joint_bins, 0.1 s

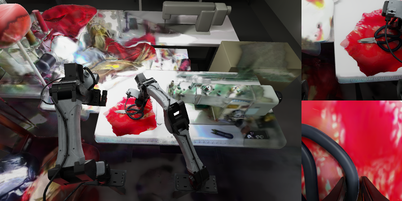R joints 33 144 129 -61 -14 -41, 433 99 36, 6 33 -94, 97 -24 -2, 19. L joints 12 76 99 -84 6 12, 271 269 315, 49 0 -87, -2 -100 -1, 98. Camera -134 5 917, 56 2 -83, 5 -100 2

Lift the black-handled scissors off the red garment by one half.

128 128 128 128 128 128 47 128 128 128 128 128 128 255
